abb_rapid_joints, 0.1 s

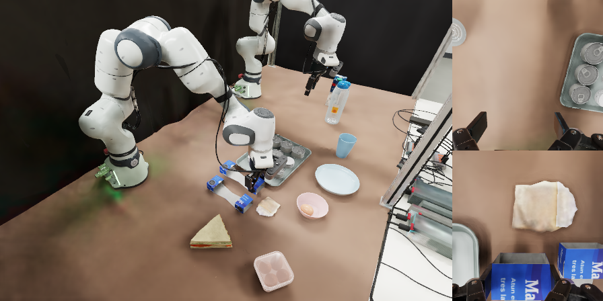R joints 23 23 3 -124 -4 149 34, 508 -272 47, 1 -1 -100, -10 -100 1, 70. L joints -44 5 18 -114 -4 113 -28, 479 274 255, -12 0 -99, 5 -100 0, 87. Camera 807 -897 801, -46 62 -64, 81 59 0
T_ROB_R: MoveAbsJ [23.1,23.1,3.2,-124.3,-4.4,148.8,34.2], vmax, fine, tool0;
T_ROB_R: g_MoveTo 69.9;
T_ROB_L: MoveAbsJ [-44.4,4.9,17.6,-114.4,-4.4,112.9,-27.7], vmax, fine, tool0;
T_ROB_L: g_MoveTo 87.1;

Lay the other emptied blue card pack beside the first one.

T_ROB_R: MoveAbsJ [22.9,27.6,3.3,-121.1,-4.0,149.7,34.2], vmax, fine, tool0;
T_ROB_R: g_MoveTo 30.2;
T_ROB_L: g_MoveTo 87.6;
